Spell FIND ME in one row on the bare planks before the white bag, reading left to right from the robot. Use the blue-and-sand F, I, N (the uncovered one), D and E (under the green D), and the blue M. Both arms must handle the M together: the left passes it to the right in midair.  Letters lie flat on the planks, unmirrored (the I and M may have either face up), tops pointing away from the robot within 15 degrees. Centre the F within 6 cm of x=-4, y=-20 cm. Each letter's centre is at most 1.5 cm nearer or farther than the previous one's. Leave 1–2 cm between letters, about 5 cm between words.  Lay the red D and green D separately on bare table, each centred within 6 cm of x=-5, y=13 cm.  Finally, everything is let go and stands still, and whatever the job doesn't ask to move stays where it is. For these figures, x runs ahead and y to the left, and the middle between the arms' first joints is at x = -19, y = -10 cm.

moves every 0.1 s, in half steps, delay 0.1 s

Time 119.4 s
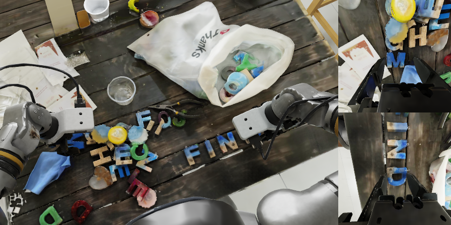C571 R547671297473596490462499592041e579595270 L449669294520598503521499402060e435605247

R505502498 L497490509
R505502498 L498490510
R506502496 L498490510
R505502498 L498490510
R505502498 L497490509
R503504497 L498490510
R503502497 L497490507
R503502497 L497490507
R503502497 L497490507
R505502498 L497492507
R505502498 L497492507
R505502498 L497492507
R503502497 L498492506
R503502497 L498492506
R503508497 L500494506
R503514497 L500494506
R503514497501500498490 L500494506
R504514500 L500494506
R505514498 L500494506
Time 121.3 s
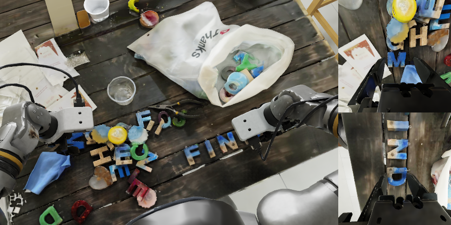C571 R546673297473596490462499592041e579596271 L449669294520598504522499402060e435605247

R503514497499502497490 L499494504
R505510498 L499496504
R503508499
R503508499
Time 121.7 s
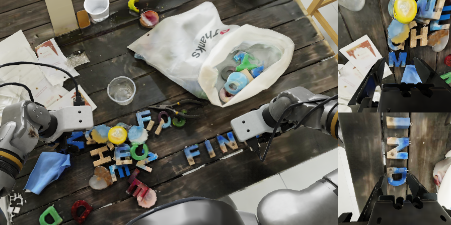C571 R546674297474596490462499593041e579597271 L449668295520598505522500402060e435605247

R503508497
R505506498
R505504498
R505504498
